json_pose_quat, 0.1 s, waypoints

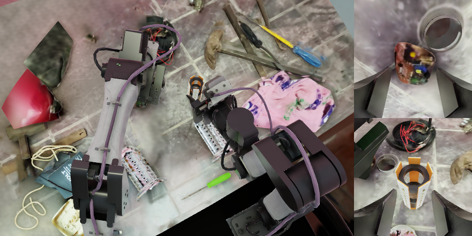R 357 -211 63, 97 10 -20, 10 -99 0, 55. L 433 -73 16, 20 -17 -96, -64 -77 0, 70. Camera 106 -20 985, 22 -12 -97, -46 -89 0
{"right": {"position": [0.357, -0.211, 0.063], "rotation": [0.033, -0.775, -0.038, -0.630], "gripper": 0.055}, "left": {"position": [0.433, -0.073, 0.016], "rotation": [0.045, 0.932, -0.336, 0.125], "gripper": 0.070}}

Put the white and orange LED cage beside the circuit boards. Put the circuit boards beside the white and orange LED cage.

{"right": {"position": [0.363, -0.211, 0.067], "rotation": [0.035, -0.769, -0.039, -0.637], "gripper": 0.051}, "left": {"position": [0.433, -0.073, 0.011], "rotation": [0.045, 0.932, -0.335, 0.129], "gripper": 0.068}}
